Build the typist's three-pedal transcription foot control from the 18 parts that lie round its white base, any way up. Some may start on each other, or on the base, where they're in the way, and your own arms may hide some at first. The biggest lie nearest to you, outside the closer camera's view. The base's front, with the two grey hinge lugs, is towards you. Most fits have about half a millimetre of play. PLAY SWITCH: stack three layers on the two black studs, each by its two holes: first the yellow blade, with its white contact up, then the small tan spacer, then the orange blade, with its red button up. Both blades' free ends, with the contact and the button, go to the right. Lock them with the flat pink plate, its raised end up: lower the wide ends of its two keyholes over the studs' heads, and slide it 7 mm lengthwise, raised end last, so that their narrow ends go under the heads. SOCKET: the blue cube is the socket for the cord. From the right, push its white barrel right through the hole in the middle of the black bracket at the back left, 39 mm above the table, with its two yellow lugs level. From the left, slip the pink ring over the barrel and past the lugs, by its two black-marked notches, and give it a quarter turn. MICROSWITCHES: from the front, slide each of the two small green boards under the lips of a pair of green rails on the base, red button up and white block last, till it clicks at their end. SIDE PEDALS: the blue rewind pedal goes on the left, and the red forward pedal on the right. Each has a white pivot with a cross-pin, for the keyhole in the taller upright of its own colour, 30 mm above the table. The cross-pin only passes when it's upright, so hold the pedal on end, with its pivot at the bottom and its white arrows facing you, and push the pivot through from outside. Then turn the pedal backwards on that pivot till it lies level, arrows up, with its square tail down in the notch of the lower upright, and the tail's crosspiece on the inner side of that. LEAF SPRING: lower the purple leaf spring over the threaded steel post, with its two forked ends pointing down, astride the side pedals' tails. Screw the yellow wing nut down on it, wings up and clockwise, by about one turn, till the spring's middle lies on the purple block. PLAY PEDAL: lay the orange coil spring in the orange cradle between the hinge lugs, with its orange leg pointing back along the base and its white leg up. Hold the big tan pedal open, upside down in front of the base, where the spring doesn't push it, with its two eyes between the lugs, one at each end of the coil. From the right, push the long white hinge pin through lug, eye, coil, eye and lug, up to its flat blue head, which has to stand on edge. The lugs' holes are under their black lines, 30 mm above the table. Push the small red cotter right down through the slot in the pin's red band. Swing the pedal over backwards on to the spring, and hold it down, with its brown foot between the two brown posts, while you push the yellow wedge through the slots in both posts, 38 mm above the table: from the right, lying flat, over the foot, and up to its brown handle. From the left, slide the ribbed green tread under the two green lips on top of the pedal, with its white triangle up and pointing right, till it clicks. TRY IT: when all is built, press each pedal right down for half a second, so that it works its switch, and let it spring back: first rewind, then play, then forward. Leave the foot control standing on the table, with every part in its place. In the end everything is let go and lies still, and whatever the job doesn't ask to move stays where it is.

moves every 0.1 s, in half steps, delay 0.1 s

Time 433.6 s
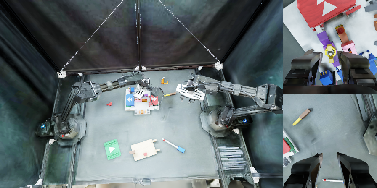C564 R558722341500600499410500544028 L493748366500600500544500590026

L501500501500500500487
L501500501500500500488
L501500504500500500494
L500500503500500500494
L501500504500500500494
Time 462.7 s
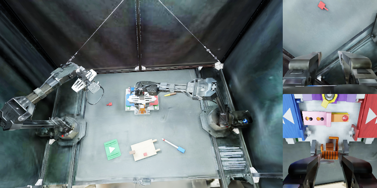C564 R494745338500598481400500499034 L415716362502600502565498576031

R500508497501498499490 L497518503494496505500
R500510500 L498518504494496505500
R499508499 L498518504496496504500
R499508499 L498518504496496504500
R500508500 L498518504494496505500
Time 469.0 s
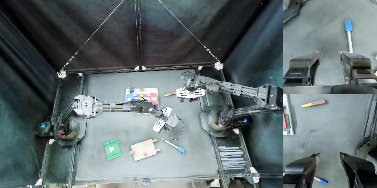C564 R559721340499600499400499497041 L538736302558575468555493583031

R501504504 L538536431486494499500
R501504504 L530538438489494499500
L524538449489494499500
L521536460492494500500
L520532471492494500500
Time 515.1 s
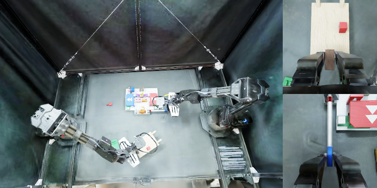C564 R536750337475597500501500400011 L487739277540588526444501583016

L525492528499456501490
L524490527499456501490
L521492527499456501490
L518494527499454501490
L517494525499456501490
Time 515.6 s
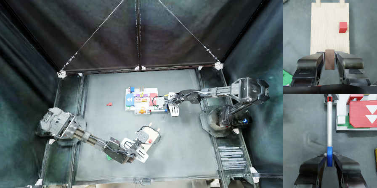C564 R536750337475597500501500400011 L492737281528589536419501559016

L516492526499456501490
L514492528499454501490
L513494526501454501490
L511494525501456501490
L507496523501456501490
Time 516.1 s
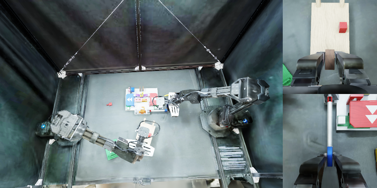C564 R536750337475597500501500400011 L494737285514589543404501529016

L507498523501454501490
L507514523501464501490
L504526523500474500490
L505528520500484500490
L504520523500490500490
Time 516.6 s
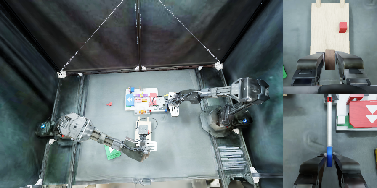C564 R536750337475597500501500400011 L495740288501589546400500503016

L503514527
L501512528
L498510528
L499508525
L499504525
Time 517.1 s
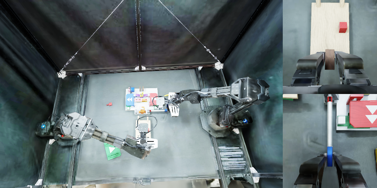C564 R536750337475597500501500400011 L495743291500589545400500500016

L499502525
L500502524
L500498521
L499494514
L499494514
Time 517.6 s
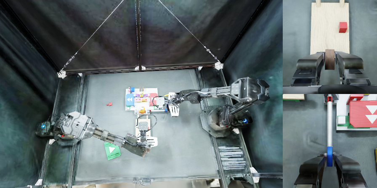C564 R536750337475597500501500400011 L495745293500589545400500500016

L499492511
L501492510
L501492510
L499490511
L501492510
L499492511
L499492511
L501492510
L501492510
L499492511
L500492508
L500492508
L500492508
L500492508
L501492507
L501492507
L501492507
L501492507
L501492507
L501492507
L500492506
L500492506
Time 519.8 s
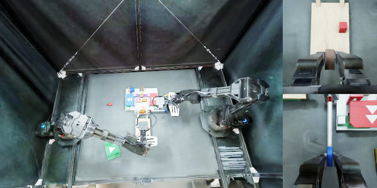C564 R536750337475597500501500400011 L495745294499589546400500499016

L500492506
L500492506
L501488510
L502486514499498499490
L501488516
L499494514496498498490
L500496508
L500498506
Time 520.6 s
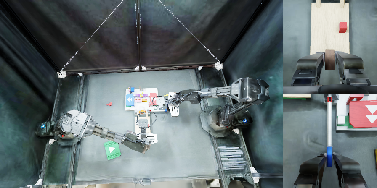C564 R536750337475597500501500400011 L495743297499589545400500498016

L501498510
L501500513
L501500516
L502500520
L502500520
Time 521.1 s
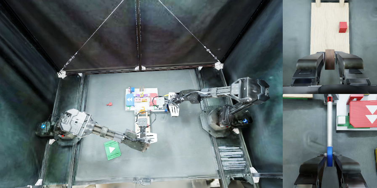C564 R536750337475597500501500400011 L495744298499590544400500498016

L502498514
L502500511
L501500510
L501500510
L501498507
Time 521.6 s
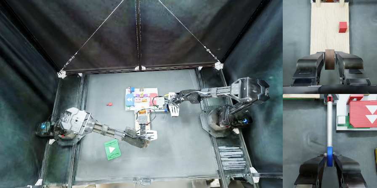C564 R536750337475597500501500400011 L495745302499590544400500498016

L501498507
L501498504
L501498504
hold
hold
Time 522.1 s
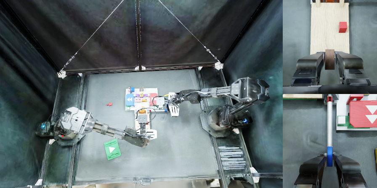C564 R536750337475597500501500400011 L495745303499590544400500498016

L501498499
L500502497
hold
L499504499
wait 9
R496500498
R493500498
R490500498
R489500499501500501490
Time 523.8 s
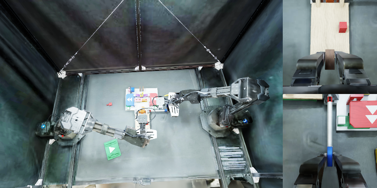C564 R535750337475597500501500400011 L495746303500590544400500498016

R487500501
R489502499
R489502499
R487500501
R487502498500500503490
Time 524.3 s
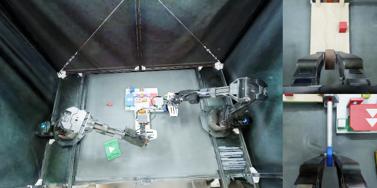C564 R534750337474597500501500400011 L495746303500590544400500498016

R489502499
R489500499
R489500499
R489500499
R487500498
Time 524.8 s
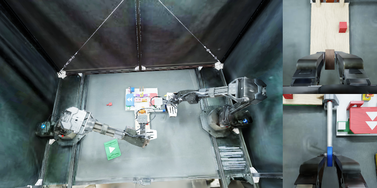C564 R532750337474596500501500400011 L495746302500590544400500498016

R486500499
R487500501
R489498499
R489500499
R487498498
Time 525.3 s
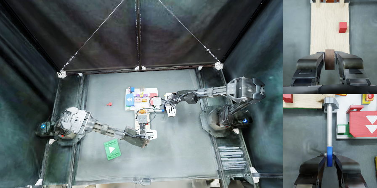C564 R531751337473596500501500400011 L495746302500590544400500498016

R485500498
R485500498
R480500499
R486498499
R486498499
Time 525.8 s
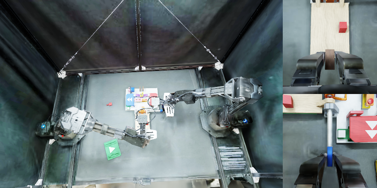C564 R528751337473596500501500400011 L495746302500590544400500498016

R483498499
R486498496
R485498498
R483498499
R486498499
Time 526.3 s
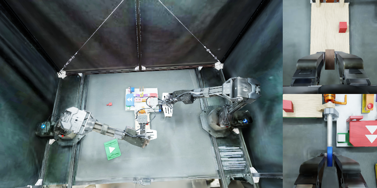C564 R526750337473596500501500400011 L495746302500590544400500498016

R485500498
R483500499
R485498498
R486498499
R486498499
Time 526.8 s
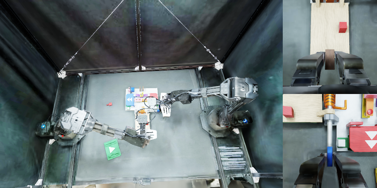C564 R523750337473596500501500400011 L495746302500590544400501498016

R485498498
R485498498
R486498499
R487498498
R486498499
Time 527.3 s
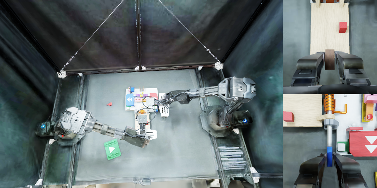C564 R521750337473596500501500400011 L495746302500590544400501498016

R486498499
R486498499
R487498498
R487498498
R487498498
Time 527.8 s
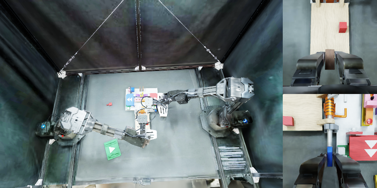C564 R518750337473596500501500400011 L495746302500590544400501498016

R487498498
R485498498
R500500500
hold
hold
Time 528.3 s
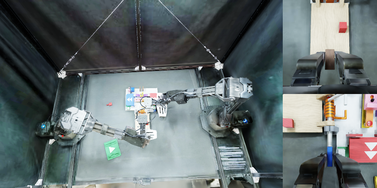C564 R518750337474597500501500400011 L495746302500590544400500498016

hold
R496498498
R493494495
R488492495
R486492494
R486494494
R483492493
R478492493
R475492493
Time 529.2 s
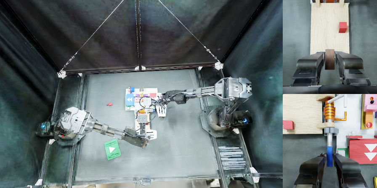C564 R516750337474597500501500400011 L495746302500590544400500498016

R475492493
R473492494
R473492494
R475492493
R478492493
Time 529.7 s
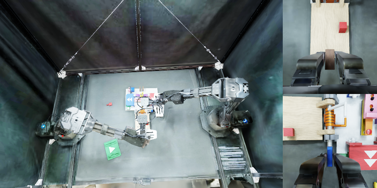C564 R513750337475597500501500400011 L495746302500590544400501498016

R481492493
R482492495
R483492493
R483492493
R485492495
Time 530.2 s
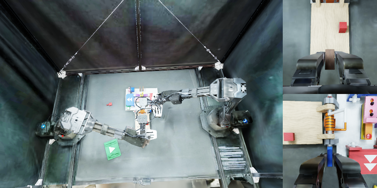C564 R511750337475597500501500400011 L495746302500590544400501498016

R482492495
R483492493
R483492493
R483490493
R482492495
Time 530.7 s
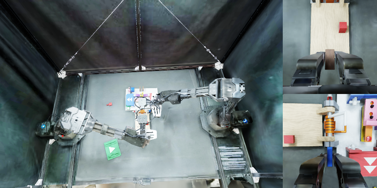C564 R510750337475597500501500400011 L495746302500590544400501498016

R479492495
R476492494
R473490494503498506490
R476490494503498506490
R500500500500500500490
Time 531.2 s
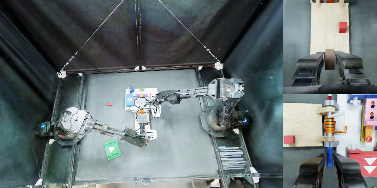C564 R509750337476597500501500400011 L495746302499590544400500498016

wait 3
L500504497504502502490
L497510497508502500490
L499510499508502500490
L499516499511502501490
L500520497514502501490
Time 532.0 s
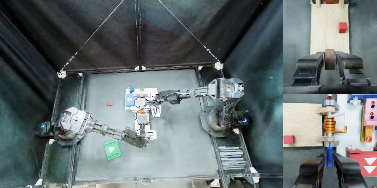C564 R509750337476597500501500400011 L495745303500589546400501498016

L499526499515502502490
L499526499515502502490
L499522499511500503490
L499516499507500502490
L499512499
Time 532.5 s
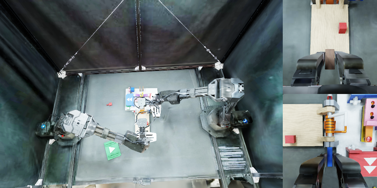C564 R509750337476597500501500400011 L494748302500585553400501499016

L500512500
L500512500
L500512500
L500512500
L500512500
L499510499
L499508499
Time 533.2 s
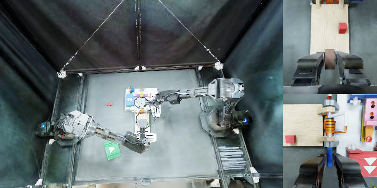C564 R509750337476597500501500400011 L494749302500584554400501499016

L499506499
L499506499
L499506499
L499506499
L499506499
L499506499
L499504499
L499504499
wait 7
R500500500500500500514 L500502500500500500514
R500500500500500500511 L500502500500500500511
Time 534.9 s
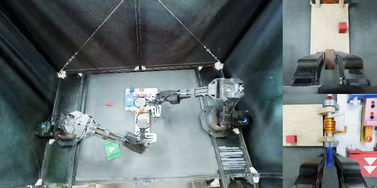C564 R509750337476597500501500400012 L494749302500584554400500499017

R499500501500500500508 L500500500500500500508
hold
L500496503
L501496504
R506474500 L502476490
R510452499 L504458478503502500500
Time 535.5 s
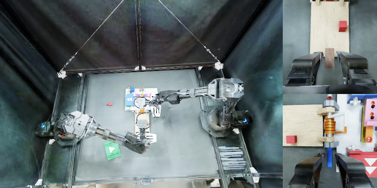C564 R509750337477597499501500400021 L494750301499585553400500498025

R524428506501500499500 L498452489501508507518
R536418511501500499500 L490456504498516515518
R545418514503500497500 L486458518495516518510
R556430514503500495500 L485462535493516517500
R564438515502500493500 L483470547492514515500
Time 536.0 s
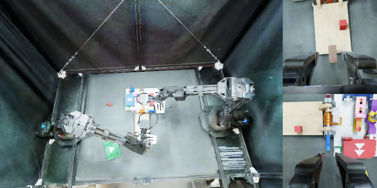C564 R516738338479598500501500400021 L493745300495586552401489507043

R573446515499500490500 L480476553492514515500
R552464510499500493500 L484482539495510510500
R556468506500500492500 L482484537494510511500
R568466504502500490500 L478486541492514512500
R578458506501500489500 L473488551489516515500
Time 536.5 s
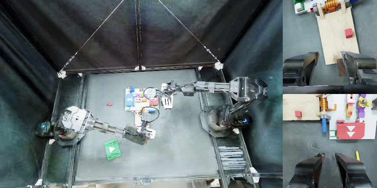C564 R527728341485599500501500400021 L489743308489588547404478519043

R556472506500500492500 L482486540494510508500
R559474503500500492500 L481486539494510508500
R571472501499500490500 L475486538492514512500
R581466500499500487500 L469488546489516515500
R559478501499500490500 L478488538492510509500
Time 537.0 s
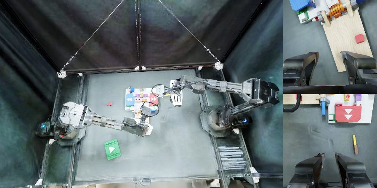C564 R540720342490599501501501400021 L484743315484590542410470531043

R561482496499500490500 L477488537491510508500
R573484494498500489500 L474488537488516511500
R587480495499502487500 L468488545487518512500
R561488496499502490500 L477488534493510507500
R546516494499500493500 L469488541488514508500
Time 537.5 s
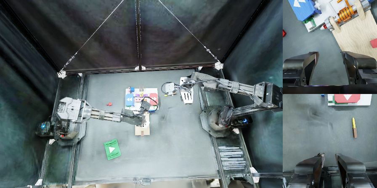C564 R554714343496600501499501400021 L479743323480591535417465544043

R540540494498500491500 L458490546482522513500
R533548495499500493500 L447492558478526514500
R519544497 L443492562475526514500
R511530498 L442492558475528511500
R509518498 L440494550475528511500
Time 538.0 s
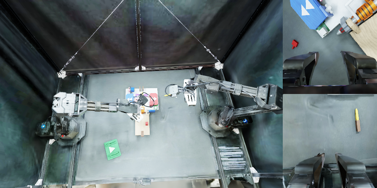C564 R560720342498600501499501400021 L470743333475594524432465565043

R507512496 L439494546475528509500
R507508496 L438496545473528508500
R507508496 L438496542471528504500
R507508496 L435498539473528503500
R509508498 L434498535473528500500
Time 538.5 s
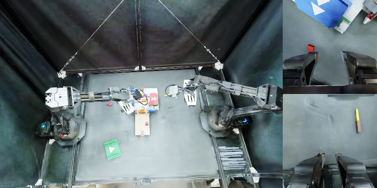C564 R560721342498600501499501400021 L457743343472595510453478585043

R507508496 L436500530473530500500
R507508496 L440506526476528497500
R507508496 L446510521480522496500
R507508496 L455510516483518496500
R507508496 L471506510490510498500
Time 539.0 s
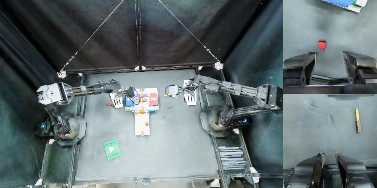C564 R560721342498600501499501400021 L445745349473596497473496596043

R507506499 L480510507496504498500
R507506499 L486514505497504500500
R506506497 L487516506
R506506497 L487516506
R506506497 L489516502
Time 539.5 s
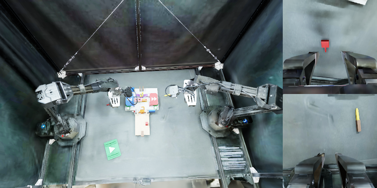C564 R560721342498600501499501400021 L442747351475597495477499597043

R506506497 L489520502
R506506497 L487522504499502501500
R506506497 L486520502
R503504497 L487514504
R503504500 L489510499
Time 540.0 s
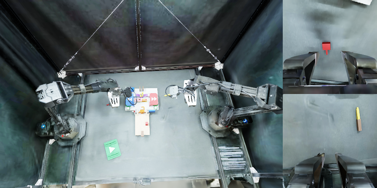C564 R560721342499600501499501400021 L441749351476597495477500597043

R503504500 L490508498
L489508499
L492506500
L490508498
L490506498
L490506498
L490506498
L490506501
L490506498
L493506501
L493504501
L493504501
L493504501
L493504501
L493504501
L494502500
L497502500
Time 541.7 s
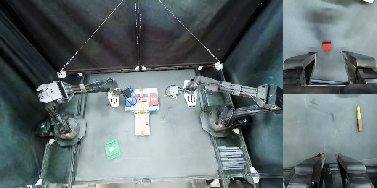C564 R561722342500600500499500400021 L440750351475597494477500597043

hold
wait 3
L496506501
L493510504499500501500
L491512505
L494512505
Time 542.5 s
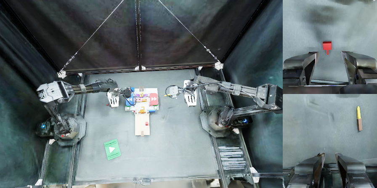C564 R561722342500600500499500400021 L439751352474596494477500597043

L496514504
L498514504
L500516500
L500514500
L500514500
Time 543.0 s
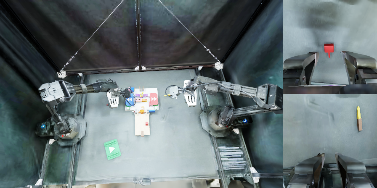C564 R561722342500600500499500400021 L439754352474596493477501597043

L500514500
L501512501
L500510500
L501508499
L500508500
